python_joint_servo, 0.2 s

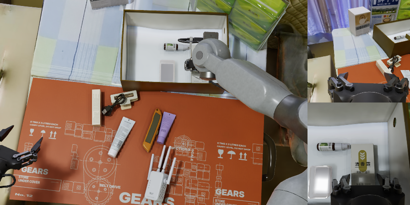R joints 18 61 -82 71 137 -30 42, 601 -140 41, 25 2 -97, 8 -100 0, 68. L joints 117 -68 -72 -136 -24 34 31, 293 332 222, 77 -22 -60, -27 -96 0, 89. Camera 120 -37 1329, 26 3 -97, 11 -99 0
right.servo_j([0.310, 1.064, -1.438, 1.237, 2.392, -0.526, 0.736])
right.gripper.move(0.068)
left.servo_j([2.048, -1.187, -1.264, -2.378, -0.424, 0.591, 0.547])
left.gripper.move(0.089)

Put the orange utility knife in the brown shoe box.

right.servo_j([0.374, 1.025, -1.412, 1.358, 2.479, -0.507, 0.849])
right.gripper.move(0.069)
